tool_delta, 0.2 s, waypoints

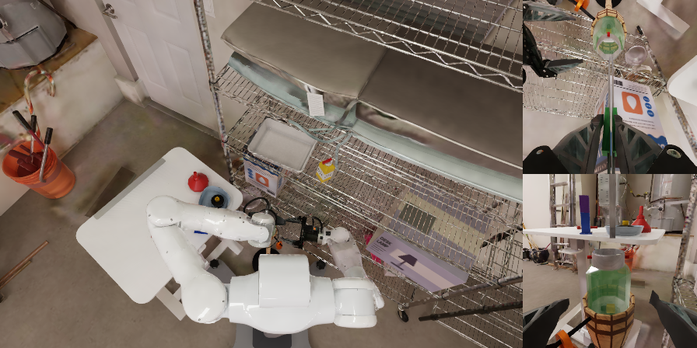R 95 1359 457, -97 12 20, 20 0 98, 87. L 23 1171 471, 12 82 56, -98 0 21, 15. Camera 1297, -1 87 49, 100 1 0

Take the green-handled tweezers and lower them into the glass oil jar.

R500500500500500500501 L505499504500500500485
